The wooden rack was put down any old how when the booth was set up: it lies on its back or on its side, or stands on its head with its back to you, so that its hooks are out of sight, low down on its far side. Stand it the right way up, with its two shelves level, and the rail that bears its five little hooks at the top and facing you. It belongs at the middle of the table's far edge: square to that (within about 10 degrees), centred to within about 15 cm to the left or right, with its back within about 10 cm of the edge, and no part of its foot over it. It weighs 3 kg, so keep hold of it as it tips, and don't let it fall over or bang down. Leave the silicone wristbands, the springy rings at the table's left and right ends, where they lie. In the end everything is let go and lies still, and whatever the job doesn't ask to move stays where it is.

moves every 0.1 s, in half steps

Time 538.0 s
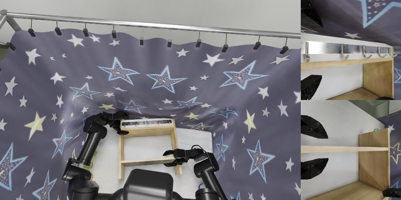C563 R531812290430571496494500600045e599751211 L472809349564577504507500400103e415751262

R493504500500500500460 L506506499500502500460
R499500502500500500460 L499500502500500500460
R499498502500500500478 L500500500500500500460
R500500497500500500486 L500500500500500500460
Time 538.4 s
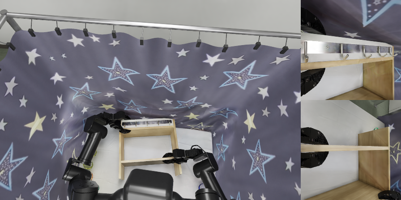C563 R531812291430571497495500600015e598751212 L473809349564577504506500400075e415751262

R500500497500500500486 L500500500500500500460
R500500497500500500486 L500500500500500500460
R499492494 L500490497
R499484492 L499478494503500500490
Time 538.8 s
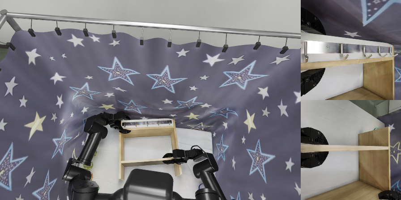C563 R531812290430571496495500600015e598751211 L473809348564577504506500400075e415751261

R499474492504498501490 L500466493
R497464498509500502490 L498454499507500498490
R498462503509500502490 L499448504510500497490
R498464503509500502490 L498452506508500499490
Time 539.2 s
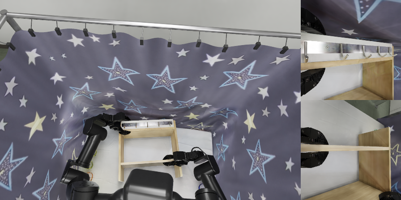C563 R531808287430572497494499600014e599749208 L473804345564577505506501400075e413752259

R498474506506500502490 L500466507506500499490
R497482508 L497476510
R497486510 L497482510
R497486510 L497482510
R497486510 L497482510
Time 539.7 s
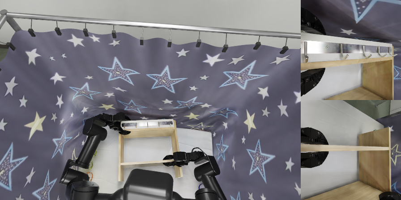C563 R531807287430572498494498600014e600749207 L473802345564577505505502400075e413751258

R497486510 L497482510
R498488509 L497486510
R497490508 L498492509
R496494505 L498494506
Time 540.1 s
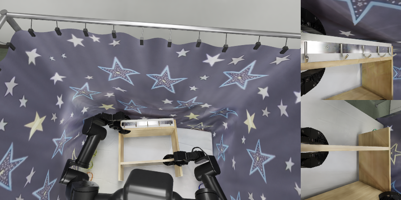C563 R531806288430571498494497600014e600749207 L473801346564576506505503400075e413751258

R498496503 L498498503
hold
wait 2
R499492492507500500490 L499482492507500500490
R498486483512502501490 L500464483513500500490
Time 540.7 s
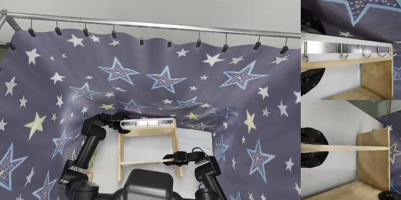C563 R530805287430571501495493600014e600748205 L473797345564576509506507400075e411751256

R498484469517502500490 L501450468517502500490
R499486462518502499490 L501446458520502500490
R499490464516500499490 L502456464517502500490
R500492467516500499490 L502456461517502500490
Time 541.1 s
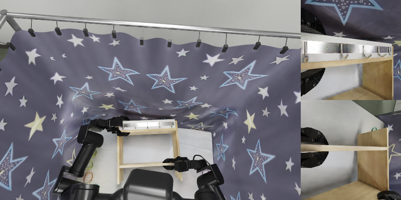C563 R530801282429570511495480598014e601742194 L473787339565574518504519402075e407752247

R501492466520502497490 L501450458520500500490
R500490463521502498490 L502442454523502500490
R500496473513502500490 L501466468513502500490
R501498476513502500490 L501466468514502501490
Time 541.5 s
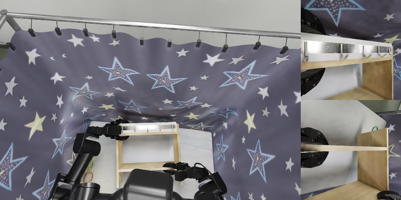C563 R529799276430568520496468595014e601736184 L473778332565571526504531405075e403751236

R501498476521502498490 L502452461523500500490
R499494472524502498490 L503440452527502500490
R498498476526502499490 L502440454527502500490
R499500484530502500490 L504438458531504498490
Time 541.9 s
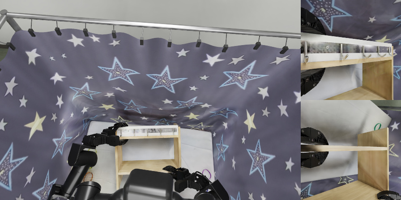C563 R529797273430563534497450587015e599730176 L473766324565565539503549413075e401749223

R502502491523502500490 L504454468526502499490
R503506500523504500490 L504458471526502499490
R503510510533504500490 L506452469533502500490
R503512520537504500490 L506446469540502500490
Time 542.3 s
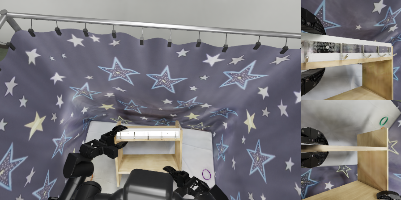C563 R529798275431555547498433574014e596728173 L474756319566555551502567426075e402746210

R502518524536504499490 L504456471537502500490
R500524533537504500490 L502468477537502500490
R502528541537504500490 L503474480538502499490
R503534550537504500490 L503484482538502499490
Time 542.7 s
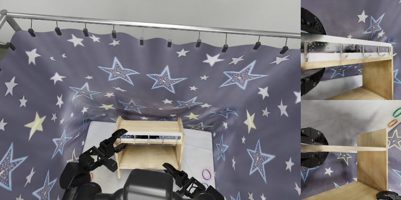C563 R529802282432540562499415553014e592734175 L475750314568539562500585447075e405741196

R502536557537504500490 L502492487536500499490
R503540562534504501490 L502502491534500498490
R504540565534504501490 L502508494534502498490
R504528548524504501490 L502506497522500497490
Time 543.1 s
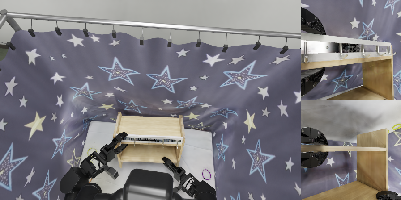C563 R529809293433524570499405532015e589744185 L475751313568524569499595469076e409739189

R504526548522504501490 L502510501520500497490
R507532560527504500490 L504514501525502496490e511506498
R507530560527504500490 L505512504525500496490
R507528558527504500490 L503516502524500495490
